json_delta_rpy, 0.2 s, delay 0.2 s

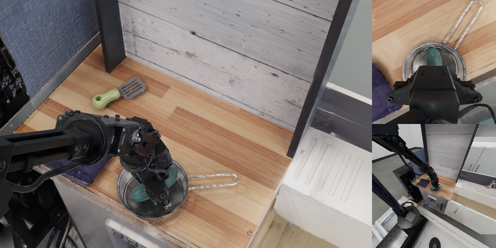R 267 6 29, 16 -5 -98, -43 -90 -2, 24. Camera 31 -189 612, 49 29 -82, 51 -86 0

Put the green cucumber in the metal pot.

{"arm": {"position": {"x": 0.2, "y": -0.7, "z": 0.4}, "rotation": {"roll": -0.3, "pitch": 0.0, "yaw": 0.1}, "grip": 0.76}}
